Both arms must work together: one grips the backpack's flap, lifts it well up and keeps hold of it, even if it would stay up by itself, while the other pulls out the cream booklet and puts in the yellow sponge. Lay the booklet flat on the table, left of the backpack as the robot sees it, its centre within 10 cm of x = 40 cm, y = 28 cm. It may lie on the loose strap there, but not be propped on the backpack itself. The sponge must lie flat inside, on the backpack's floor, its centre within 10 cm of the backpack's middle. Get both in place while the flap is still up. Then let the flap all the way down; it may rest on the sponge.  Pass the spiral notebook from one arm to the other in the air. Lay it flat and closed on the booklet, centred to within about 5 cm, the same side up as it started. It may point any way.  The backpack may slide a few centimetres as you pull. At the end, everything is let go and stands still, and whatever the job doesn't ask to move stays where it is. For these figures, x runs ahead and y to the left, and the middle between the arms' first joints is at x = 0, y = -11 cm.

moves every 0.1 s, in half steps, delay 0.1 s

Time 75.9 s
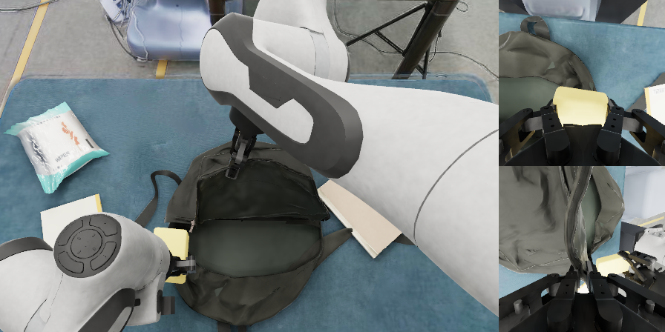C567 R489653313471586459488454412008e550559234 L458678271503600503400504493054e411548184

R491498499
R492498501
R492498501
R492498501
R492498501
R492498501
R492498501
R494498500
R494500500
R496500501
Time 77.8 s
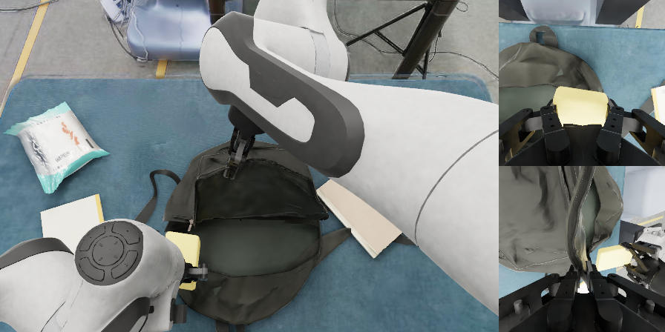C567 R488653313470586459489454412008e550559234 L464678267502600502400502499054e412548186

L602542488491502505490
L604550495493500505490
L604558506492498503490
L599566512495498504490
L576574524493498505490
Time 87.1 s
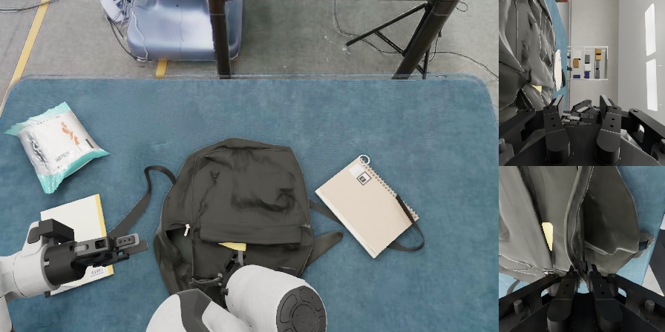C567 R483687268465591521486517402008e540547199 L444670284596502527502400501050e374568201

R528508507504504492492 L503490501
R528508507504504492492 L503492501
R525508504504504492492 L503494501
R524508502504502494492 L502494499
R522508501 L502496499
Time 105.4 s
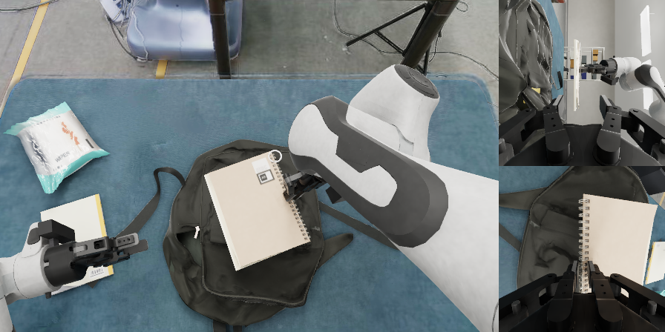C567 R516670307461591485415458467013e553550216 L445669284596500528500400500050e373570200

R413478456501518497490
R439480466501516497490
R469484477502512499490
R488486483502510499490
R498488488500508500490
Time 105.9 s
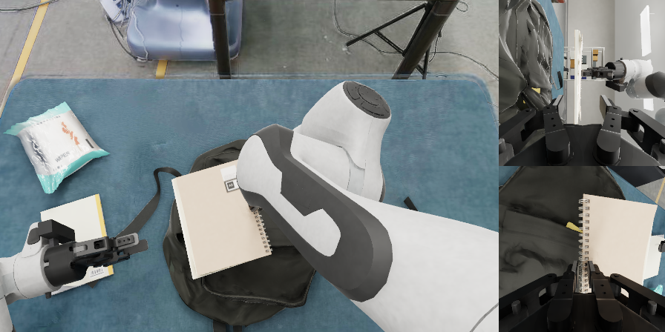C567 R501668302461591487413459472013e549548211 L445669284596500528500400500050e373570200

R500488487500508500490
R500488487500508500490
R500488487500508500490
R500488487500508500490
R500488487500508500490
R498488488500506500490
R500488489
R499490492
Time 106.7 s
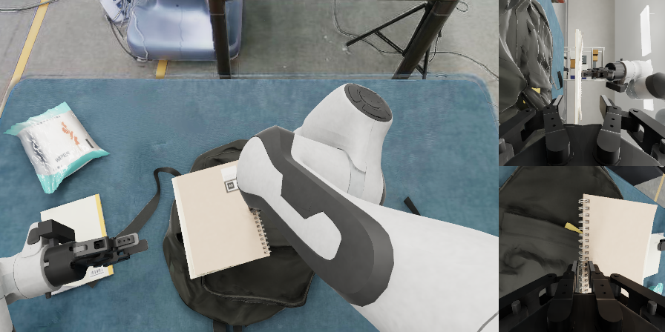C567 R501668301460591488413458474013e549548210 L445669284596500528500400500050e373570200

R498492494
R498496494
R498496494
R498496494
R496496495
R496496495
R496496495
R496496495
R496496495
R497496497
R497496497
R499498498
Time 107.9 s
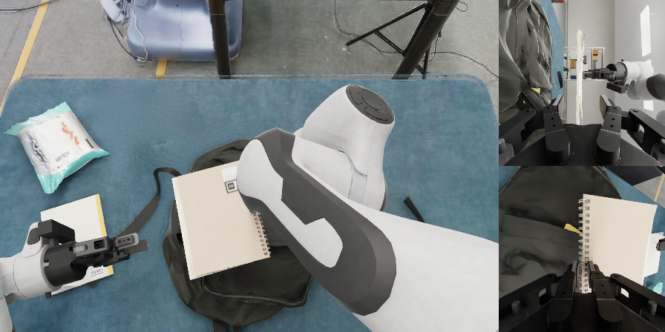C567 R501667300460591489412459475013e549548209 L445669284596500528500400500050e373570200

R499498498
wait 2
L524502509
L550502516
L576504524
L594504533
L594504533
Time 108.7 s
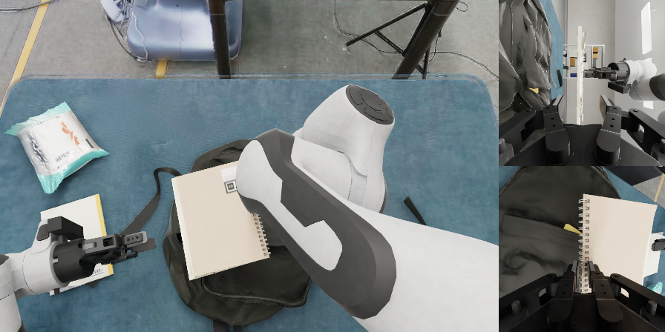C567 R500667300460591489412459475013e549548208 L450669285597500526499400501050e372571202

L586502527
L574502523503494503500
L564502520503492503500
L543504513503492503500
L525504506503492503500
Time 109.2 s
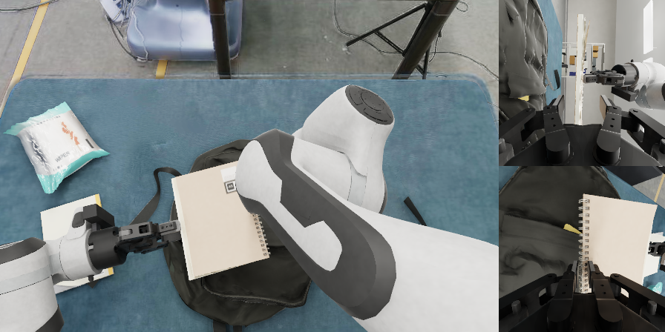C567 R500667300460591489412459475013e549548208 L465669290597499524499400502050e369576209

L511504502503492503500
L505504502503492503500
L503504503504492505500
L503504503504492505500
L503504503504492505500
L505504502503492503500
L505504502503492503460
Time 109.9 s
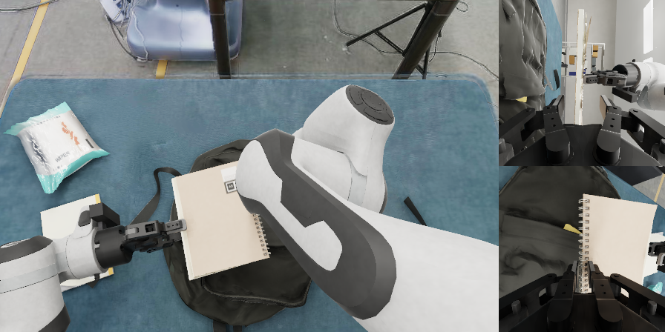C567 R500667300460591489412459475013e549548208 L466669291597499525499400502050e368577210

L506502498503494503460
L506502498503494503460
L504502499503494503465
L504500499503496503480
L506500498503496501485
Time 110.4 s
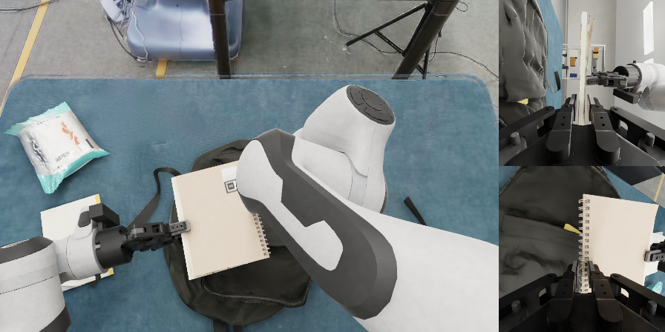C567 R501667300460591489412459475013e549548208 L466670291597500526499400501016e368577210

L504500499503496501485
L504500499503496501485
L504500499
L504500499
L504500499
L504500499
L503500497
L503500497
hold
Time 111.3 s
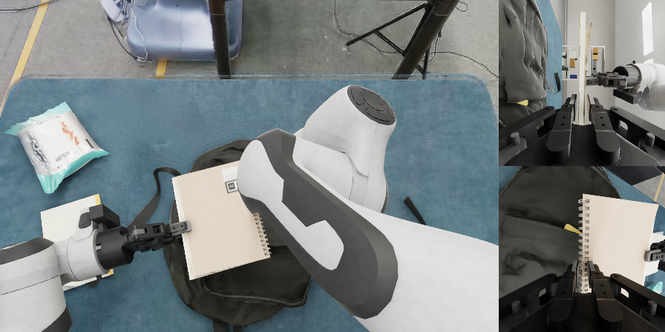C567 R501667300460591489412459476013e549548208 L467670291596499527499400500016e368577210

hold
hold
hold
hold
hold
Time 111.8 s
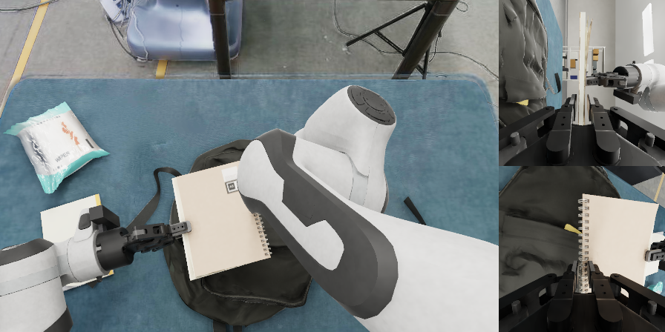C567 R501667300460591489412459475013e549548208 L467670291596500528500400500016e368577210

hold
hold
hold
R498500501500500500527
R498500501500500500527
R498500501500500500527
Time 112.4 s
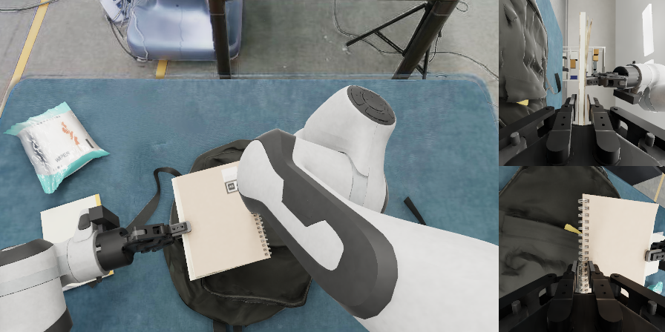C567 R501667300460591489412459475017e549548208 L467670291596500528500400500016e368577210

R501500502500500500518
R508500504500502500506 L497496503
R511502507 L496496506
R511502507 L496496506
R513504506 L496496506
R513504506 L496496506
R511504507 L496496506
R513504506 L496496506
R513504506 L496496506
R520482508 L497496503
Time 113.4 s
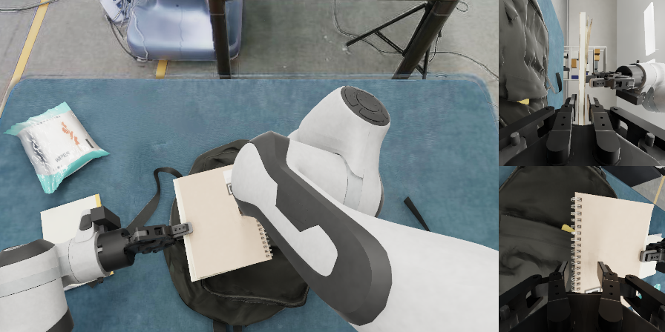C567 R499667299460591489413459474040e549547208 L467670290596501527501400500015e368577210

R529460511 L497498503
R548438509
R567426509
R596430496 L476500498498500501490
R621440481 L452500496497500503490
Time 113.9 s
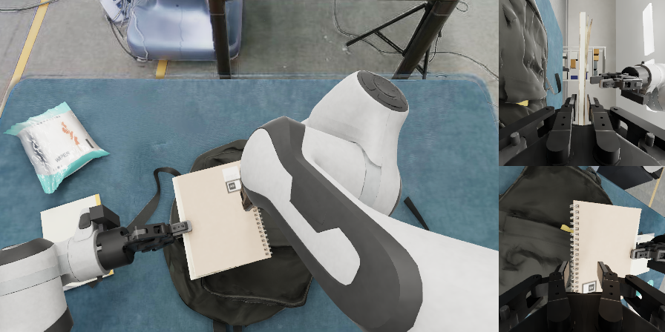C567 R502658300459590488413457474040e550547203 L467669291596500528500400500015e368577209

R636452471 L404502493496498508490
R644462462 L362504487494500513490
R625476463 L327508478491502518490
R603484466 L310510473489504523490
R568498476502500493500 L307510470486506526490
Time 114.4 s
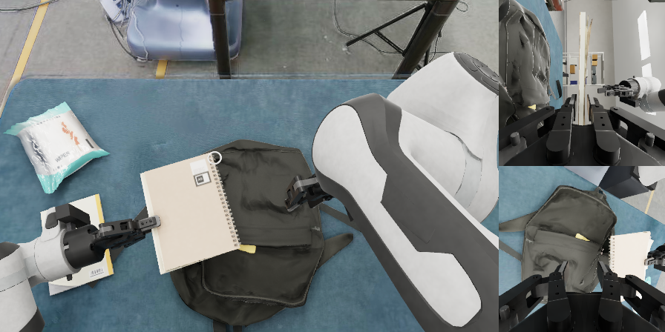C567 R521647296458590489413457476040e551545191 L448668293595500532501400497015e368576201

R546506486502498493500 L313510468484508527490
R533512491500498494500 L317510468482508527490
R530516494 L321508472481508526490
R528516495 L321510472481508526490
R528516496 L319512474481508526490
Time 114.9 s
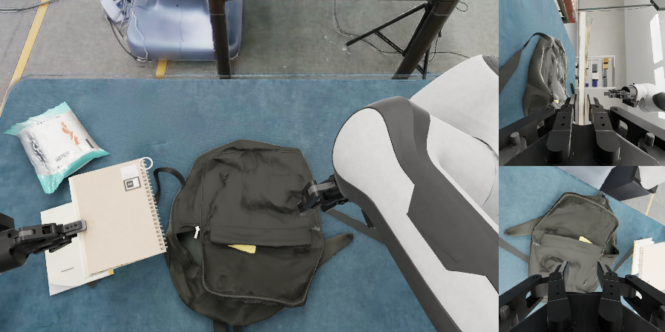C567 R525645294458590489413457476040e551545188 L412669291593511534512401500015e370572192

R528514496 L336526475483506523490
R528514496 L352538477484506520490
R528514496 L392564481484506516490
R528514496 L423586485487506511490
R528514496 L454602491488506508490
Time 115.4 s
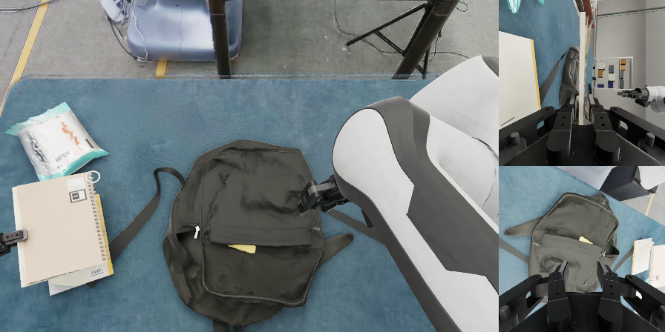C567 R525645293459590489413457476040e551545188 L383675287591525534525403505015e367575190

R525512498 L471610497488506508490
R519508500 L482596502490504508490
R511506502 L486580503492504507490
R503502503 L485564501492506507490
L485556499492506507490
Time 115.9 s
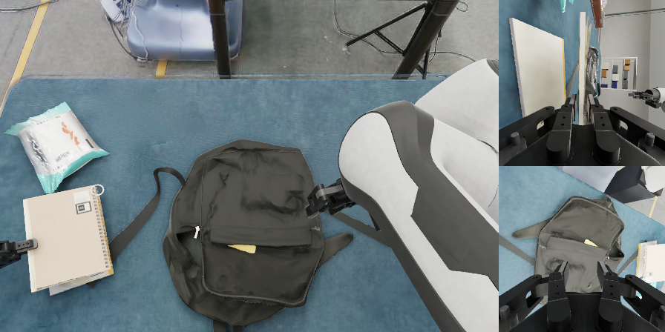C567 R528647293461591489412459475040e551545188 L380692286590527533526404507015e359587191

L484540497493506509490
L485526499493506509490
L487514498493506509490
L486508496493506511490
L487508494493506511530
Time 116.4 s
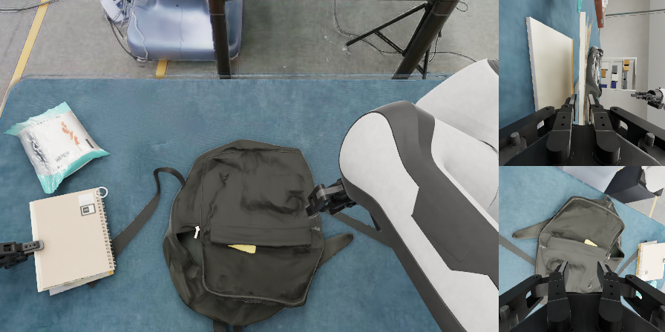C567 R528647293461591489412459475040e551545188 L380697287591526533525403508015e357592192

L487508494493506511530
L487508494493506511530
L487508494493506511521
L487508494493506511509
L488506496493504509500
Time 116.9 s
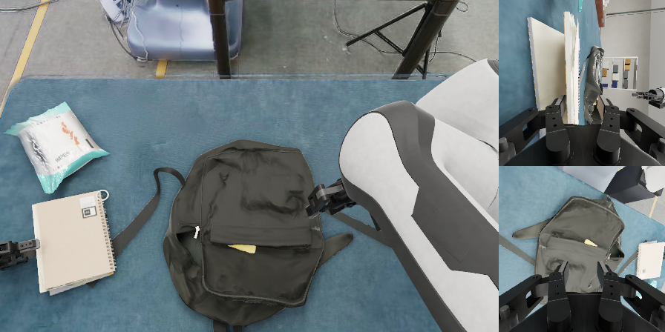C567 R528647293461591489412459475040e551545188 L379697286591527533526404507045e357592192

L493502498492504507500
L497498499493502505500
L499498498495502504500
L499496498
L499496496
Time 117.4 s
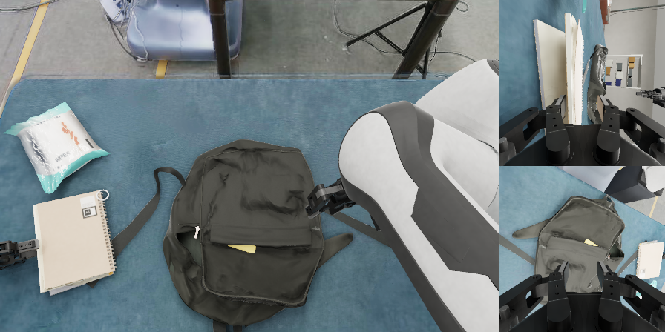C567 R528647293461591489412459475040e551545188 L378698287590530531528404508045e357592192

L499496496
L499496496
L499496496
L499496498
L501496497
L501496497
L501496496
L501498496
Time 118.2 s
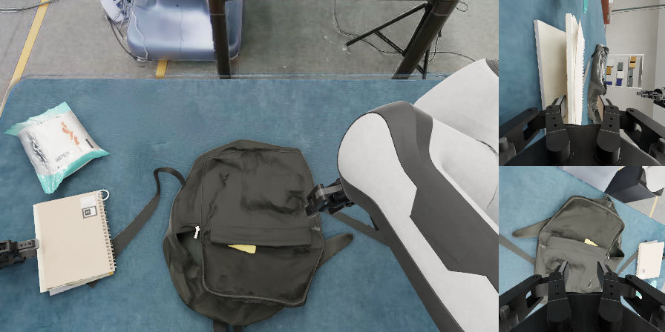C567 R528647293461591489412459475040e551545188 L378698287590530530529405509045e357592192

L501498496
L501498496
L501498496
L501498496
L501496496
L501498496
L503498497
L505498496
L506500498
L506500498
L506500498
L506500498
L506500498
L506500498
L506500498
L506500498
L504500499
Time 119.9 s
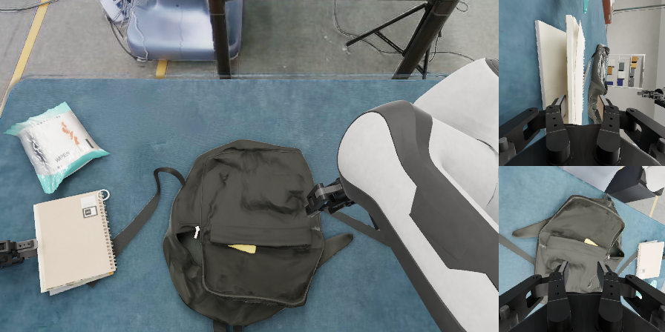C567 R528647293461591489412459475040e551545188 L378698286590531530530405510045e357591193

hold
hold
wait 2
L502504499496498512500
L503510501491498524500
L506514500487500536500
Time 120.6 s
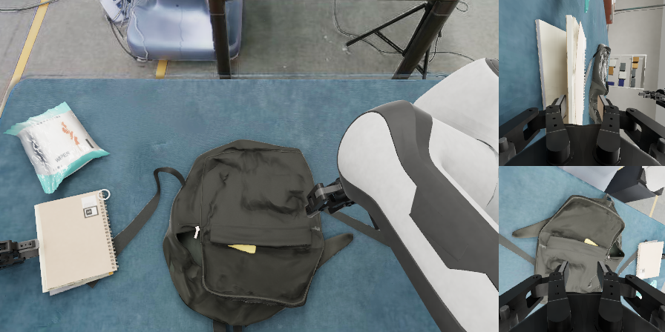C567 R528647293461591489412459475040e551545188 L378699287589534530532406511045e358589193

L509512497485502543500
L508510493484502544500
L507510489483502542500
L490508482487502530500
L476506479491502518500
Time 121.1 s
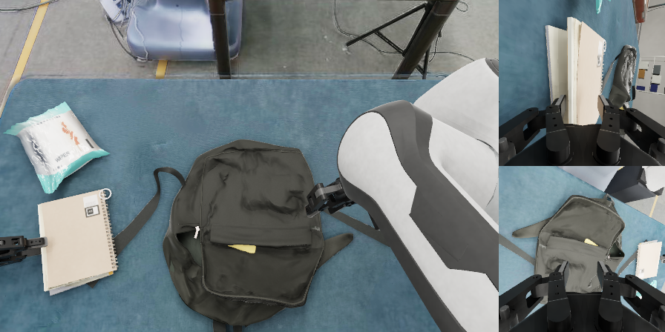C567 R528647293461591489412459475040e551545188 L379701288578557527554418518045e364579196

L458504477494502506500
L447506476
L441500478
L440492481
L446464485502498493500
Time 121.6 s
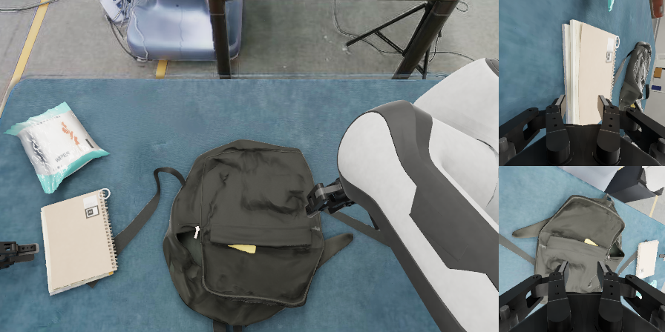C567 R528647293461591489412459475040e551545188 L372702284573564524561423520045e368574197

L453440487502498493500
L457408487502500493500
L461384486
L466388488
L473402488
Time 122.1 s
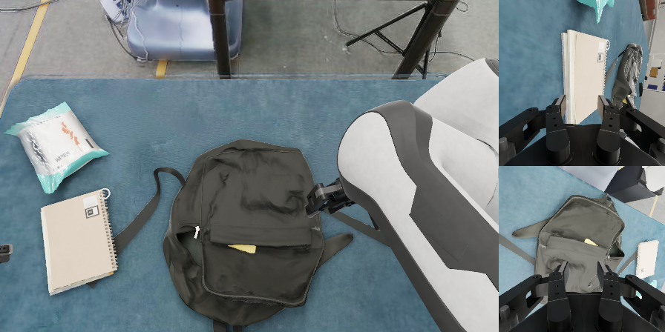C567 R528647293461591489412459475040e551545188 L365690282574563524560422519045e371572193

L483436493
L493462498502496495500
L498478505504494492500
L500486506505494490500
L502486506505494490500
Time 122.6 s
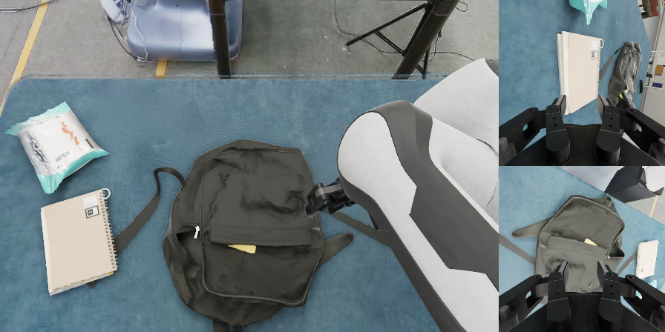C567 R528647293461591489412459475040e551545188 L362682280572566522562425520045e376566193

L502486506505494490500
L502486506505494490500
L502486506507494489500
L502486506507494489500
L502486506507494489500
L502486506507496489500
L502486506507496489500
L500488506506496492500
L500490506506496492500
L501490508506496492500
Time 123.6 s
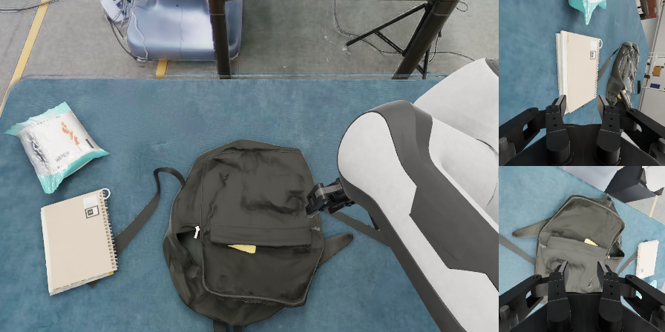C567 R528647293461591489412459475040e551545188 L362681280573564522561424521045e376566192

L501490508506496492500
L500490506506496492500
L500492506506498494500
L500492506506498494500
L500492506506498494500
L500492506506498494500
L500492506506498494500
L500492506506498494500
L500496506504498494500
L499498504505500496500
L500500506
L500500506
